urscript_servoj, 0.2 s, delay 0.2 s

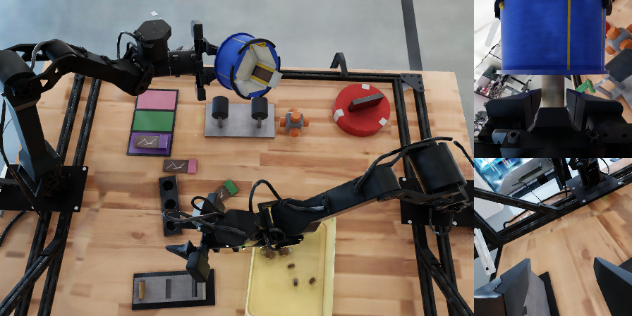R joints 16 124 79 24 13 31, -126 129 142, -3 93 -36, 90 -13 -41, 51. L joints 46 112 52 49 31 -119, 297 39 166, 23 -96 -16, -59 -1 -81, 30. Camera -232 -10 863, 37 3 -93, 4 -100 -1
servoj([0.2778, 2.1641, 1.3718, 0.4160, 0.2321, 0.5451]) # right
rq_move(91) # right
servoj([0.7999, 1.9491, 0.9155, 0.8504, 0.5429, -2.0841]) # left
rq_move(159) # left

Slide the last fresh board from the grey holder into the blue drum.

servoj([0.3476, 2.3034, 1.5661, 0.3495, 0.2725, 0.3622]) # right
rq_move(87) # right
rq_move(255) # left
